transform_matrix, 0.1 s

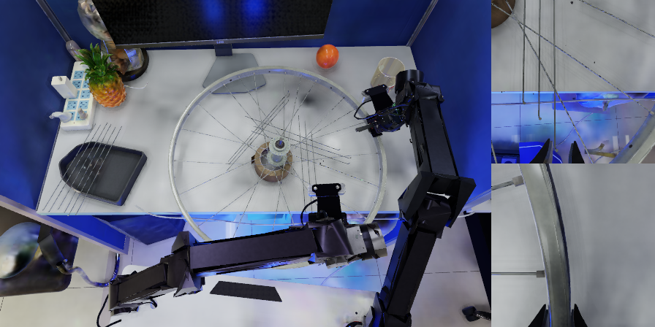R 523 -311 62, 26 12 -96, 42 -91 -1, 13. L 226 -165 132, 57 -9 -82, 9 -98 17, 11. Camera 12 -14 886, 40 7 -91, 11 -99 -2
right matrix: 0.872 0.417 0.258 0.523 0.398 -0.909 0.124 -0.311 0.286 -0.005 -0.958 0.062; gripper: 0.013
left matrix: 0.820 0.092 0.565 0.226 0.170 -0.982 -0.086 -0.165 0.547 0.167 -0.820 0.132; gripper: 0.011

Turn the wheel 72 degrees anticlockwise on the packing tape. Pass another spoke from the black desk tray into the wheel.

right matrix: 0.872 0.417 0.257 0.523 0.398 -0.909 0.124 -0.311 0.285 -0.006 -0.958 0.061; gripper: 0.000
left matrix: 0.833 0.097 0.545 0.222 0.164 -0.984 -0.075 -0.165 0.529 0.152 -0.835 0.127
